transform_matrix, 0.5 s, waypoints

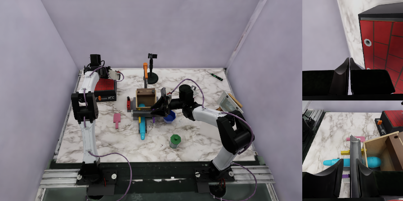R 306 14 175, -3 99 -13, 100 3 1, 26. L 647 344 109, 67 -16 -73, -72 12 -69, 0. Camera -158 45 954, 56 -2 -83, -2 -100 2
right matrix: -0.014 1.000 -0.027 0.306 0.125 0.028 0.992 0.014 0.992 0.011 -0.125 0.175; gripper: 0.026
left matrix: -0.196 -0.717 0.669 0.647 -0.980 0.120 -0.159 0.344 0.034 -0.687 -0.726 0.109; gripper: 0.000

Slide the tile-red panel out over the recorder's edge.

right matrix: -0.009 1.000 -0.022 0.306 0.120 0.023 0.992 0.014 0.993 0.006 -0.121 0.175; gripper: 0.027
left matrix: -0.185 -0.700 0.690 0.652 -0.983 0.135 -0.127 0.349 -0.004 -0.701 -0.713 0.114
